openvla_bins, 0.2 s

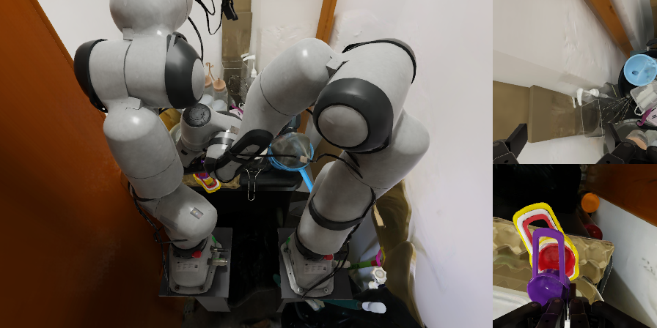R -191 -11 950, -20 32 93, -96 12 -25, 4. L -41 -563 910, 31 6 95, 7 99 -9, 89. Camera 959, -2 -60 -80

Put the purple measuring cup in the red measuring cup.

128 131 133 127 128 128 0 128 128 128 128 128 128 255
